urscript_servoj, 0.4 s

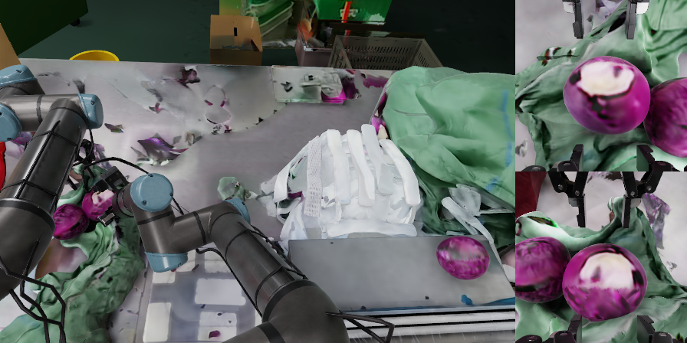R joints 122 -44 76 -157 -74 158, 624 381 98, 32 53 -79, 86 -52 0, 52. L joints 104 -43 54 -88 -103 -43, 693 503 104, -16 -27 -95, -86 51 0, 51. Camera 149 21 902, 64 1 -77, 11 -99 8
servoj([2.1267, -0.7702, 1.3343, -2.7396, -1.2850, 2.7574]) # right
rq_move(103) # right
servoj([1.8205, -0.7499, 0.9432, -1.5365, -1.7941, -0.7539]) # left
rq_move(105) # left

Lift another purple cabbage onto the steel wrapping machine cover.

servoj([2.1388, -0.6867, 1.3372, -2.8357, -1.3060, 2.7863]) # right
servoj([1.8111, -0.7237, 1.0358, -1.6513, -1.7912, -0.7410]) # left
rq_move(104) # left
